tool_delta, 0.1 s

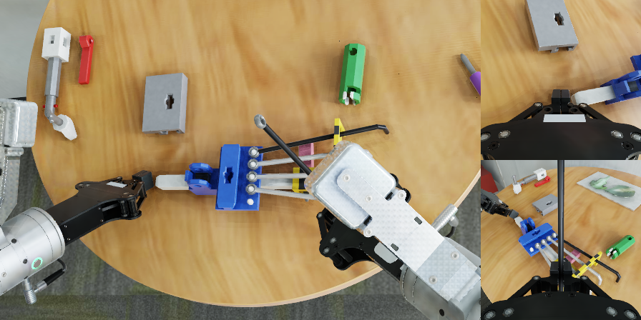R -100 608 162, -61 51 60, 71 1 71, 4. L -329 698 219, 41 72 56, 91 -29 -30, 0. Camera 715, -28 91 31, 96 29 0

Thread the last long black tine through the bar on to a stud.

R492505490490497485496 L500500500500500500500
